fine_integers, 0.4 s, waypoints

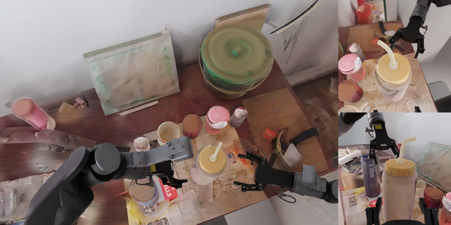R 230 -196 182, 56 82 -9, 83 -56 0, 70. L 294 -34 211, -11 -64 -76, -98 17 0, 70. Camera 179 38 933, 35 -13 -93, -35 -94 0
23025,-19643,18174,-17156,-9079,-15741,7040,29353,-3425,21144,16242,-19396,6071,7040

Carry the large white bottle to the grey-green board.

25566,-15947,17882,-17164,-9100,-15721,7040,28554,-7862,18832,16246,-19397,6078,7040
